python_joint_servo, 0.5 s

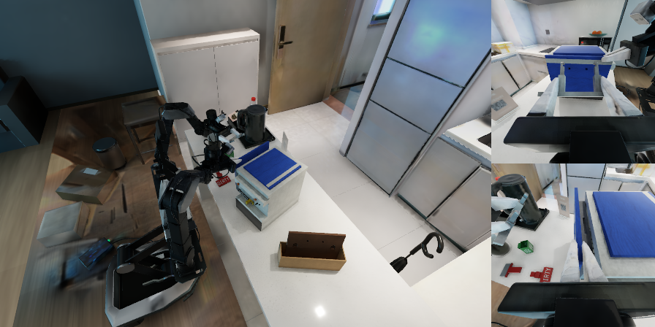R joints 49 98 -58 -22 -29 8, 361 -58 278, 90 30 -32, 32 -95 1, 10. L joints -15 109 -47 -68 -53 -2, 393 110 283, 40 -92 5, -92 -40 0, 76. Camera 87 -825 1055, 27 66 -70, 93 -38 0
right.servo_j([0.855, 1.708, -1.006, -0.389, -0.511, 0.131])
right.gripper.move(0.010)
left.servo_j([-0.263, 1.899, -0.823, -1.191, -0.931, -0.029])
left.gripper.move(0.076)

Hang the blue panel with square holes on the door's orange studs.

right.servo_j([0.864, 1.716, -1.009, -0.391, -0.497, 0.144])
right.gripper.move(0.000)
left.gripper.move(0.035)
